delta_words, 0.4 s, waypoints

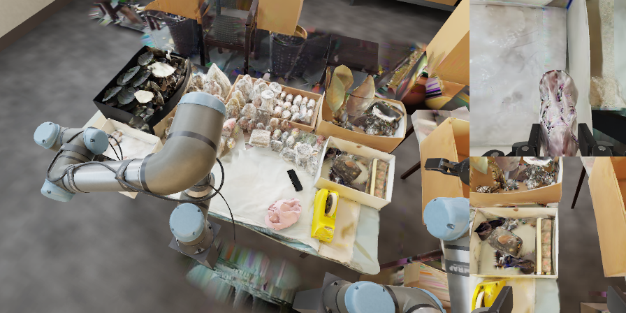R 597 633 322, 19 88 44, 93 -2 -37, 87. L -488 892 484, 21 96 20, 93 -14 -34, 38. Camera 1067, 0 86 51, 100 0 0

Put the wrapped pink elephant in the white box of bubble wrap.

L down 29 tipaway 0 close 38
